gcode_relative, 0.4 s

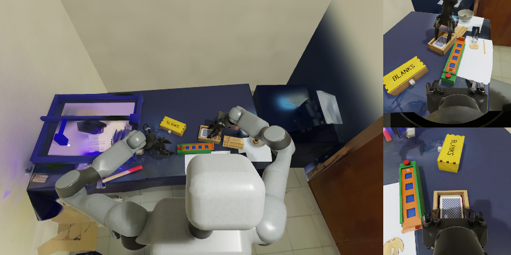R 630 -83 40, 10 49 -87, 98 -20 0, 71. L 486 144 113, 23 -59 -77, -93 -36 -1, 74. Camera -87 24 1347, 50 0 -86, -1 -100 -1

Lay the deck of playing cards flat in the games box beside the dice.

T1 G91 G1 X0.3 Y-0.3 Z0.5 A0.1 B-0.2 C0.1 S79.9
T2 G91 G1 X0.0 Y0.0 Z0.0 A0.0 B0.0 C0.0 S74.2
